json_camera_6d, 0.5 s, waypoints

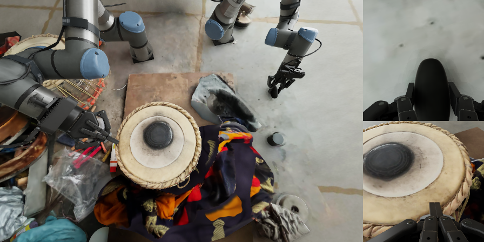R -207 61 445, 68 54 50, -45 84 -29, 0. L 549 -175 856, -4 71 70, -100 -8 3, 45. Camera 778, 0 -32 -95
{"right": {"position": [-0.207, 0.061, 0.445], "rotation": [0.574, 0.027, -0.818, -0.452, 0.844, -0.289], "gripper": 0.000}, "left": {"position": [0.549, -0.175, 0.856], "rotation": [-0.076, 0.698, -0.712, -0.996, -0.082, 0.026], "gripper": 0.045}}

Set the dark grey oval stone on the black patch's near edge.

{"right": {"position": [-0.207, 0.061, 0.445], "rotation": [0.568, 0.026, -0.822, -0.451, 0.846, -0.285], "gripper": 0.000}, "left": {"position": [0.509, -0.194, 0.736], "rotation": [-0.093, 0.694, -0.714, -0.995, -0.099, 0.034], "gripper": 0.004}}
